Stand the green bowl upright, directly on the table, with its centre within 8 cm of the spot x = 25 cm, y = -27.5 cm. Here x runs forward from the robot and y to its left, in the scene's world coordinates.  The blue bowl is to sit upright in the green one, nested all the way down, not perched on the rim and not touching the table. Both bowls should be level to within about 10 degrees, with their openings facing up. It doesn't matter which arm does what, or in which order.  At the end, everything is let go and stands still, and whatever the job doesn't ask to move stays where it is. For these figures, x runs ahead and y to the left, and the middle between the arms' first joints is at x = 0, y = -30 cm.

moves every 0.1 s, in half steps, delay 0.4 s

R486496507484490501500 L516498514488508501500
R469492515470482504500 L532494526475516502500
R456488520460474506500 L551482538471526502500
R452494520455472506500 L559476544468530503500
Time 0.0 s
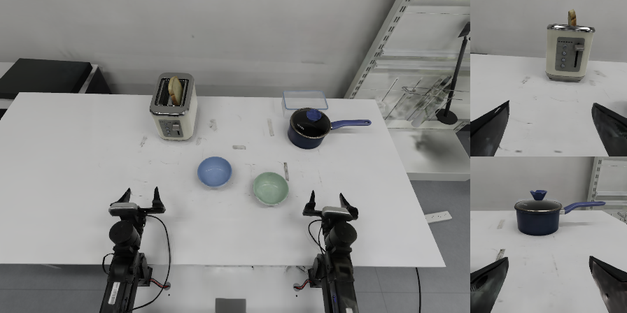C557 R583690341512514598599496489088 L425688340495510599600494505088

R450502519454470505491 L563486546463532503494
R448504518454470505491 L563492546461532504494
R448508518453470507484 L562502543458532505488
R449510516453470507489 L562504543456534504491
R450514514453470507484 L562508542456534504486
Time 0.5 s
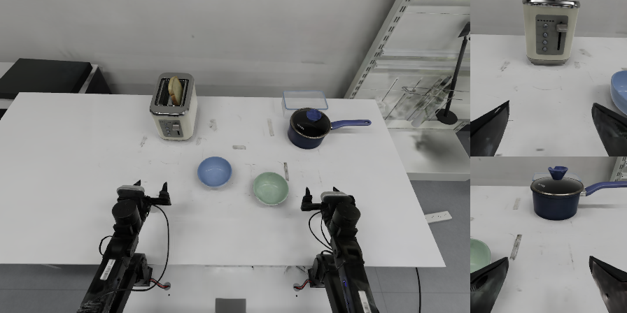C557 R576689345497541591600498504087 L434688347510535593599494492087

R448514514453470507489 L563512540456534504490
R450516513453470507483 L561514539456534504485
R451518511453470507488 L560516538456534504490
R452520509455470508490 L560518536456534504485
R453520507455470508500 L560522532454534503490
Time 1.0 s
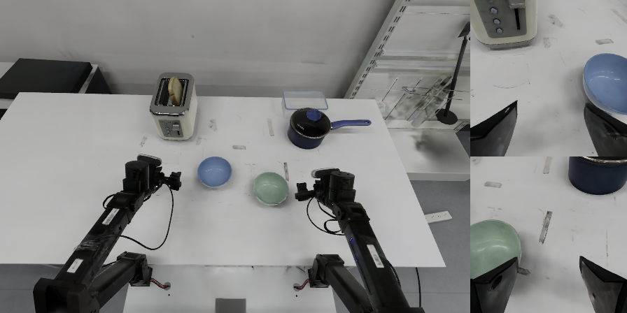C557 R565691350477571566597509524063 L447689359529565571595489471069

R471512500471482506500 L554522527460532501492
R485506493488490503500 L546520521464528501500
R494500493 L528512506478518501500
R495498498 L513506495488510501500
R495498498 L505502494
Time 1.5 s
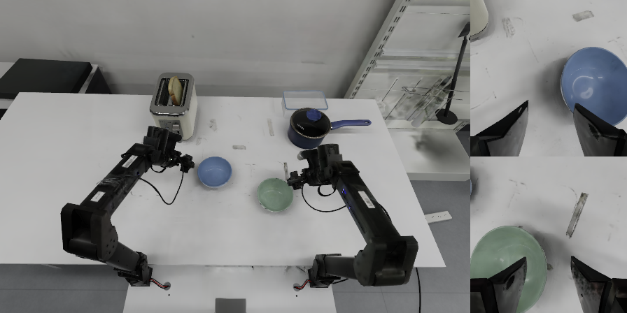C557 R556695354463587532589525538046 L460692370541584536586478455048

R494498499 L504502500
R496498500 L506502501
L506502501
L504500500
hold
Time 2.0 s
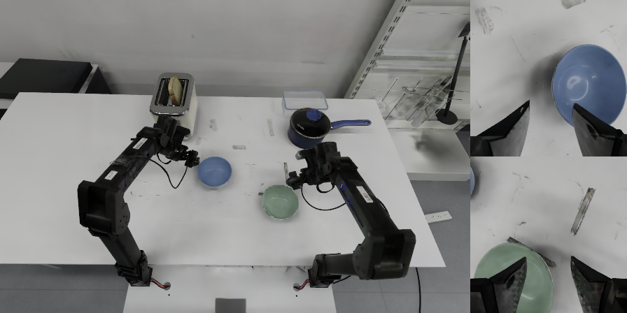C557 R555695353461588528588526539046 L464694371543588522582472451046

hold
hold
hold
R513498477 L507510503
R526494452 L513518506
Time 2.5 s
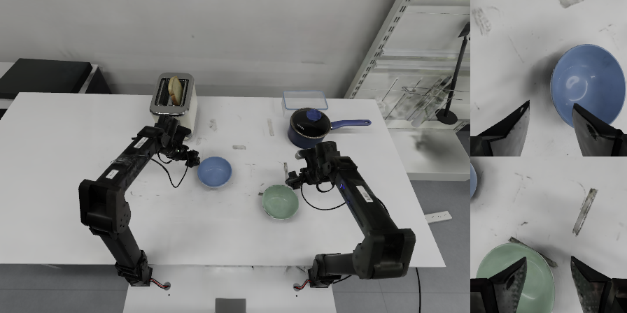C557 R555695353461588528588527539046 L465694372543588521582472450046

R534500434 L520530509
R531508431 L519536511
R513530457 L518536513
R494546484 L515532511
R484548506 L513528510
R482540516 L509526509
